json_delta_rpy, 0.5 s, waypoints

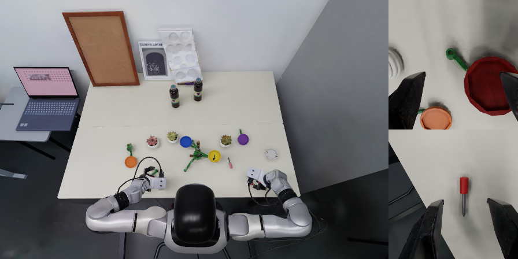R 195 -280 56, 7 24 -97, 92 -38 -3, 44. L 213 218 53, 45 -14 -88, -89 6 -46, 74. Camera -9 14 1030, 44 1 -90, 3 -100 1

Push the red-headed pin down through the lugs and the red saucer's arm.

{"right": {"position": {"x": 1.8, "y": 0.2, "z": 0.7}, "rotation": {"roll": 0.0, "pitch": -0.5, "yaw": 0.1}, "grip": 0.55}, "left": {"position": {"x": -38.0, "y": 20.6, "z": -0.8}, "rotation": {"roll": -2.3, "pitch": -0.9, "yaw": 2.7}}}
